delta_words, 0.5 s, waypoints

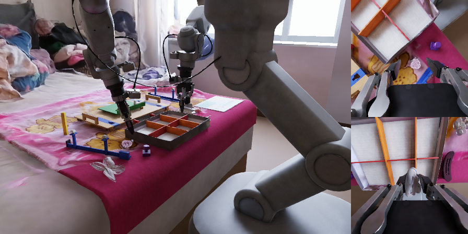R 39 374 1167, -1 100 0, 60 1 80, 33. L -171 392 982, 23 97 9, 29 2 -96, 66. Camera 466, 0 33 94, 100 0 0

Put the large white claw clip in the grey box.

R left 17 down 34 near 28 ccw 1 close 33 L left 21 down 2 near 18 ccw 4 tipright 1 open 1
